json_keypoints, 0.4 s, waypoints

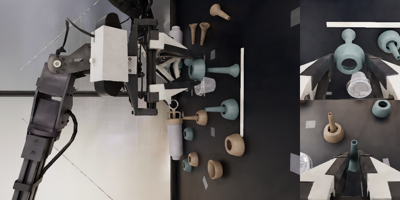R 196 -24 61, 2 88 -48, 100 -2 -1, 9. L 21 -38 78, 0 0 -100, -1 100 0, 37. Camera -311 7 198, 99 2 -14, -14 0 -99
{"right": {"points": [194.3, -129.9, 117.9, 181.6, -24.0, 60.8, 211.0, -24.8, 60.6]}, "left": {"points": [21.4, -38.2, 198.0, 20.9, -9.9, 78.0, 21.3, -66.6, 78.1]}}

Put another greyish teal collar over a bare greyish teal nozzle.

{"right": {"points": [202.4, -117.6, 109.6, 191.8, -9.9, 56.8, 211.8, -9.8, 56.8]}, "left": {"points": [21.5, -38.3, 199.0, 21.0, -15.5, 79.0, 21.3, -61.4, 79.0]}}
